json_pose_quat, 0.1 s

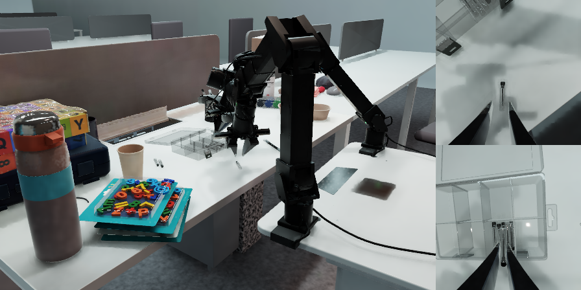R 435 12 65, 36 8 -93, -9 -99 -12, 8. L 287 100 46, 27 -23 -93, -65 -76 0, 22. Camera -282 964 465, 56 -75 -36, -80 -60 0
{"right": {"position": [0.435, 0.012, 0.065], "rotation": [0.051, -0.981, 0.057, -0.180], "gripper": 0.008}, "left": {"position": [0.287, 0.100, 0.046], "rotation": [0.065, 0.923, -0.340, 0.169], "gripper": 0.022}}

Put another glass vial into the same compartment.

{"right": {"position": [0.437, 0.023, 0.068], "rotation": [0.066, -0.979, 0.035, -0.190], "gripper": 0.003}, "left": {"position": [0.288, 0.099, 0.048], "rotation": [0.066, 0.922, -0.341, 0.173]}}
